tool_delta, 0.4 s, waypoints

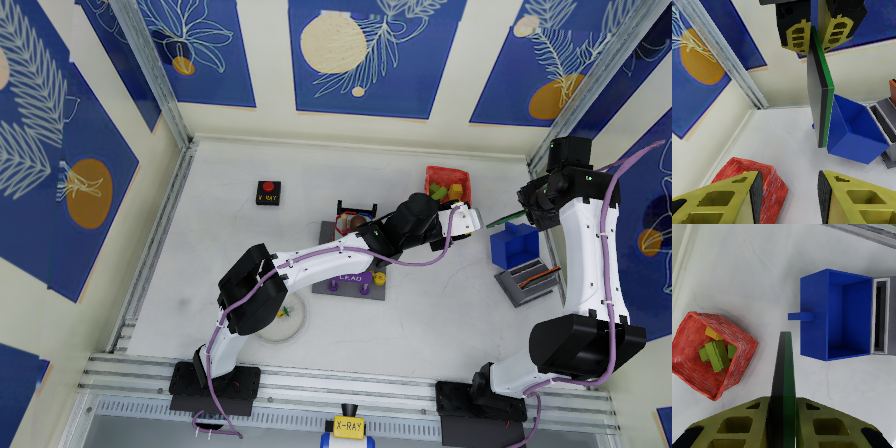R 452 679 458, 24 88 41, 35 32 -88, 10. L 299 678 435, 88 24 42, 30 42 -86, 29. Camera 946, 2 85 52, 100 -2 0

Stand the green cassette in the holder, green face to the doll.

R485485493505506507490 L500500500500500500499
